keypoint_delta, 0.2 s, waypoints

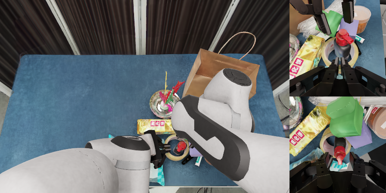R 136 744 146, -22 94 -26, 77 1 -63, 44. L 69 797 124, 68 71 17, 23 1 -97, 6. Camera 872, -1 92 38, 100 1 0

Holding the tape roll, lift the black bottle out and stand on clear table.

R494525492505501495498500501 L500512501500500498501500498
